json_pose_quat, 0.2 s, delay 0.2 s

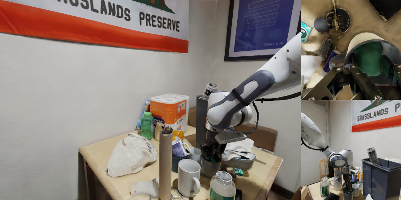R 577 -33 73, 0 -1 -100, 37 93 -1, 43. Camera 278 613 511, 76 -62 -21, -63 -77 1
{"arm": {"position": [0.577, -0.033, 0.073], "rotation": [0.000, -0.188, -0.982, 0.004], "gripper": 0.043}}

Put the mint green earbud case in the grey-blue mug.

{"arm": {"position": [0.580, -0.033, 0.072], "rotation": [0.000, -0.188, -0.982, 0.005], "gripper": 0.003}}
